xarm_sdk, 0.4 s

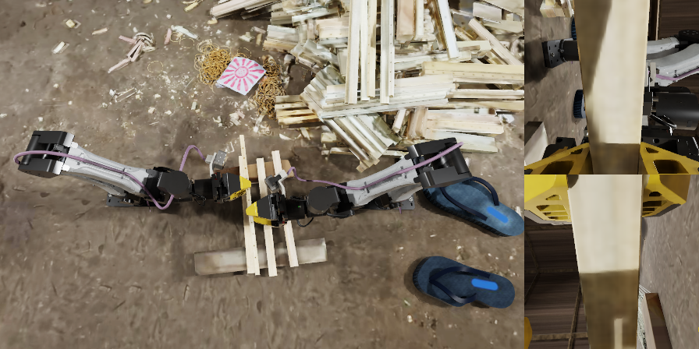R -88 21 213, -13 99 -5, 1 -5 -100, 94. L -12 39 214, 13 -99 -8, 1 -8 100, 23. Camera -221 -3 1031, 28 0 -96, 1 -100 0
right.set_servo_cartesian([-88.2, 20.6, 212.7, -92.8, -0.1, 7.8])
right.set_gripper_position(850)
left.set_servo_cartesian([-11.9, 38.6, 214.4, 94.5, 0.0, 7.5])
left.set_gripper_position(212)

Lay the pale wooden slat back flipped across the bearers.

right.set_servo_cartesian([-88.0, 25.7, 224.4, -91.3, -0.1, 7.9])
left.set_servo_cartesian([-11.0, 38.4, 228.3, 91.5, 0.0, 7.5])
left.set_gripper_position(110)
